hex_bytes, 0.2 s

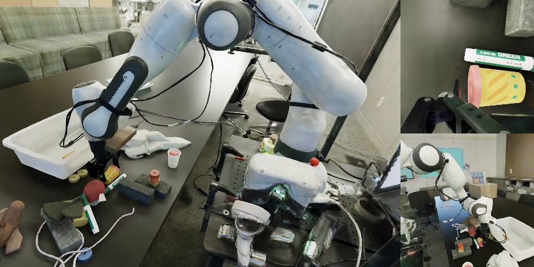R -242 617 640, 16 99 -5, -30 1 -95, 75. Camera 644, 8 52 85, 99 -16 0

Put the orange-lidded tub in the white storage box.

8048037FD8008008001AD
